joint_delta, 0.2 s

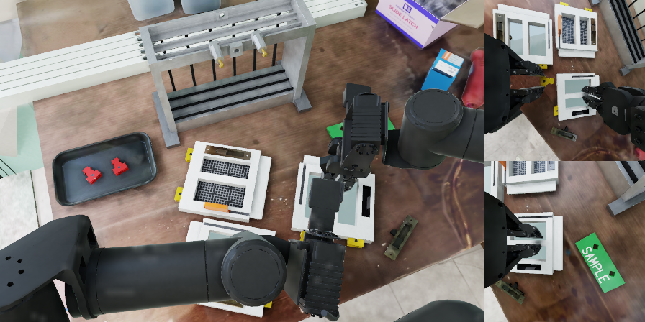R joints -57 -61 76 -106 -155 13 -75, 390 -250 22, 0 1 -100, -50 -87 -1, 16. L joints -70 14 -100 -116 130 14 81, 279 -119 61, 30 -19 -94, -51 -86 1, 29. Camera 155 50 783, 42 -15 -89, -34 -94 0

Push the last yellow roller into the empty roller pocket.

R500500500500500500500484 L485476468527508476479471
